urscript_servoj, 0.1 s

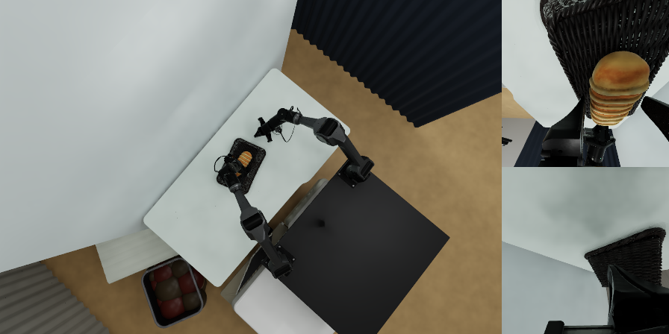R joints 3 144 -97 63 42 73, 513 -129 79, 29 63 -72, -90 44 3, 0. L joints -21 141 -117 -20 61 -107, 473 57 128, 4 -34 -94, 100 7 2, 90. Camera 305 151 1414, 9 -9 -99, -75 -66 0
servoj([0.0448, 2.5094, -1.6908, 1.0933, 0.7295, 1.2692]) # right
rq_move(255) # right
servoj([-0.3676, 2.4586, -2.0427, -0.3532, 1.0624, -1.8674]) # left
rq_move(25) # left

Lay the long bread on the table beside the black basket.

servoj([-0.3415, 2.3744, -2.0450, -0.3498, 1.1631, -1.8668]) # left
rq_move(24) # left
